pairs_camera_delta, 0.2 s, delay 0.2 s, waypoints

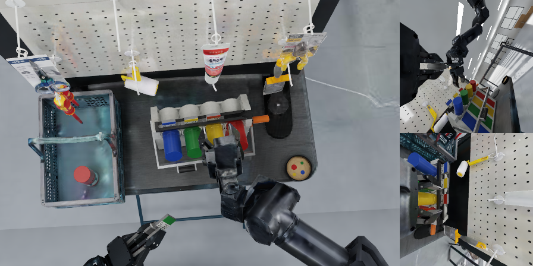R 43 -2 1366, -13 -72 68, 99 -15 3, 55. L -101 227 1311, 76 -64 -12, -44 -64 63, 14. Camera 1603, 0 -22 -97

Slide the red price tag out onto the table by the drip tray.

R: position x=-2 y=-11 z=+9 rotation rx=-0.7 ry=-0.4 rz=+0.0 grip=-4 | L: position x=-1 y=-1 z=-1 rotation rx=+0.2 ry=+0.0 rz=-0.3 grip=-14
